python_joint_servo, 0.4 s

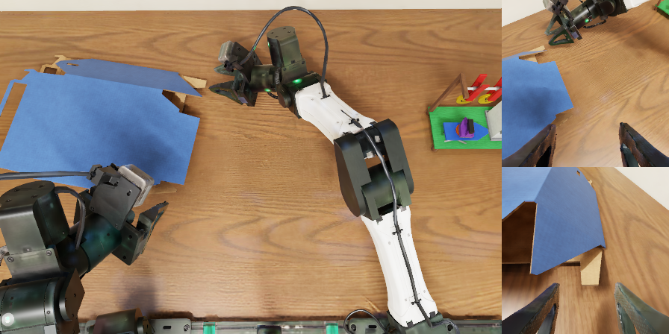R joints 23 149 114 0 -49 -29, 536 109 62, 19 90 -38, 98 -21 0, 43. L joints 8 43 58 -62 34 31, 210 191 270, 64 -45 -62, -57 -82 1, 50. Camera 53 36 883, 32 0 -95, 0 -100 0
right.servo_j([0.402, 2.600, 1.986, 0.005, -0.861, -0.510])
right.gripper.move(0.043)
left.servo_j([0.141, 0.753, 1.019, -1.081, 0.587, 0.536])
left.gripper.move(0.050)

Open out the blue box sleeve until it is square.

right.servo_j([0.413, 2.650, 2.026, -0.002, -0.831, -0.498])
right.gripper.move(0.044)
